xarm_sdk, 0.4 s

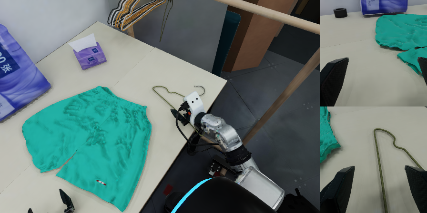R 320 -290 59, 90 -8 -43, -11 -99 -4, 60. L 358 219 57, 98 -14 -12, -14 -99 -2, 82. Camera 75 42 684, 39 -38 -84, -69 -72 0
right.set_servo_cartesian([320.1, -290.4, 58.8, -175.3, -64.5, -10.6])
right.set_gripper_position(618)
left.set_servo_cartesian([357.6, 218.6, 56.7, -172.2, -82.9, -16.0])
left.set_gripper_position(850)

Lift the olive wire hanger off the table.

right.set_servo_cartesian([298.9, -346.6, 43.5, -178.6, -44.1, -20.1])
right.set_gripper_position(364)
